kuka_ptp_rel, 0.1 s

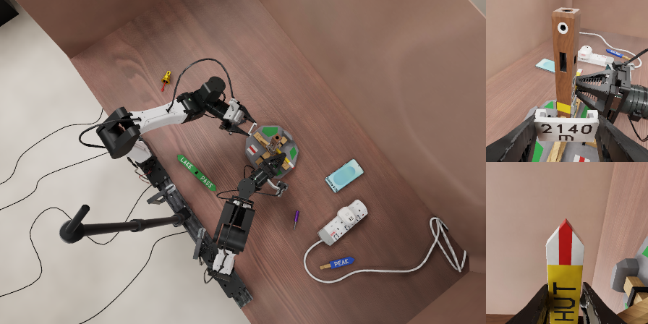R joints 38 119 35 84 31 88, 416 -45 129, 99 11 0, 0 -1 -100, 22. L joints -3 87 49 7 59 27, 371 92 214, 42 -87 -26, -90 -43 0, 45. Camera 181 -132 1406, 8 12 -99, 81 -58 0

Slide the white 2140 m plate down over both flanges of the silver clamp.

R: PTP_REL {A1 0.01, A2 0.00, A3 0.00, A4 -0.01, A5 0.00, A6 0.07}
R: GRIP(10.5)
L: PTP_REL {A1 -0.20, A2 2.44, A3 2.97, A4 -2.03, A5 0.94, A6 1.90}
L: GRIP(35.0)
